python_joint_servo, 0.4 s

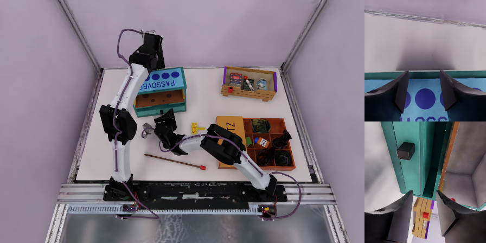R joints 63 137 81 35 50 -77, 381 113 75, 96 19 -23, 21 9 97, 42. L joints -17 123 129 -46 -20 -16, 551 190 252, 78 12 -61, 15 -99 1, 53. Camera -159 29 954, 49 3 -87, 1 -100 -2
right.servo_j([1.096, 2.390, 1.416, 0.615, 0.880, -1.338])
right.gripper.move(0.042)
left.servo_j([-0.295, 2.141, 2.245, -0.804, -0.343, -0.282])
left.gripper.move(0.053)

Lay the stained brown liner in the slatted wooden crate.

right.servo_j([1.128, 2.531, 1.611, 0.826, 0.980, -1.489])
left.gripper.move(0.054)
